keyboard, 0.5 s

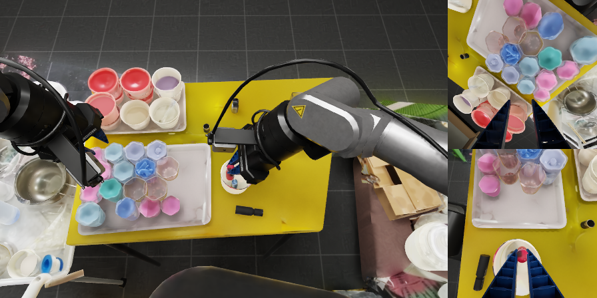R 18 639 251, -50 87 -4, -7 0 100, 12. L -255 552 267, 20 97 16, -75 26 -61, 31. Camera 716, 0 91 42, 100 0 0

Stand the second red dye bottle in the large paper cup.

R> a2 f15 s6 z15
